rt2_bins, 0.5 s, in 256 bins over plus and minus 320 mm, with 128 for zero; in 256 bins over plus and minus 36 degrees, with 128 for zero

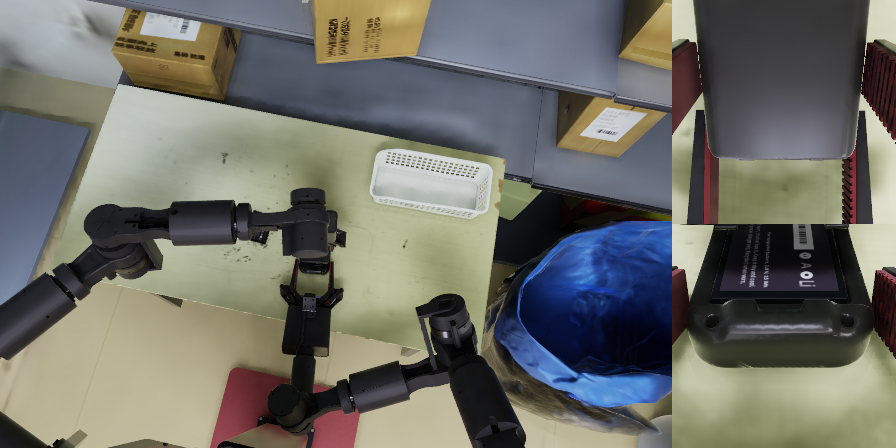R 417 -32 17, 91 13 -39, 14 -99 -1, 72. L 453 -27 56, 5 1 -100, 15 -99 -1, 66. Camera 149 -137 1238, 29 6 -95, 21 -98 0

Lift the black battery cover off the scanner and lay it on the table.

0 128 128 128 128 128 128 72 128 131 135 128 128 128 67
